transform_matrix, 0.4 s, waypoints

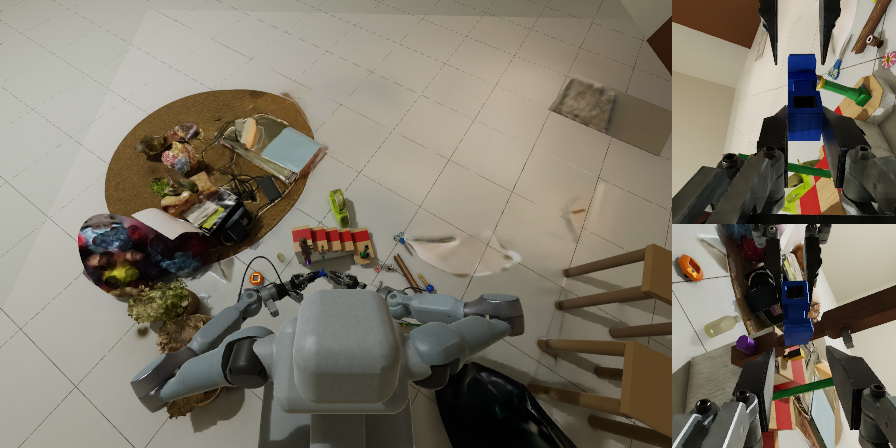R 297 25 308, 46 87 -21, 42 0 91, 35. L 299 85 307, 45 -87 -22, -43 0 -90, 20. Camera 27 25 1453, 41 -1 -91, 0 -100 2
right matrix: -0.786 0.419 0.455 0.297 0.500 -0.005 0.866 0.025 0.365 0.908 -0.205 0.308; gripper: 0.035
left matrix: -0.783 -0.429 0.450 0.299 -0.499 0.001 -0.867 0.085 0.372 -0.903 -0.215 0.307; gripper: 0.020

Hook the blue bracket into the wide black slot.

right matrix: -0.782 0.427 0.453 0.316 0.502 0.003 0.865 0.061 0.368 0.904 -0.216 0.299; gripper: 0.036
left gripper: 0.000
